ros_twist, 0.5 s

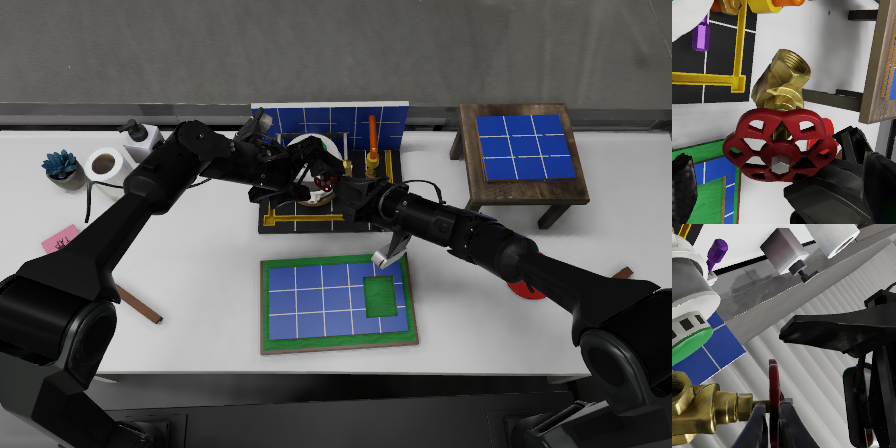R 363 -11 200, 53 80 -29, -54 58 60, 4. L 377 25 203, 18 -72 -67, 11 -66 74, 78. Camera 3 5 849, 42 -1 -91, -2 -100 0

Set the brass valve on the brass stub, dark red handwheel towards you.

right_twist: {linear: {x: 0.000, y: 0.000, z: 0.000}, angular: {x: 0.00, y: 0.00, z: 0.00}}
right_gripper: {position: 0.000}
left_twist: {linear: {x: 0.003, y: -0.013, z: -0.012}, angular: {x: 0.00, y: 0.00, z: -0.01}}
left_gripper: {position: 0.079}
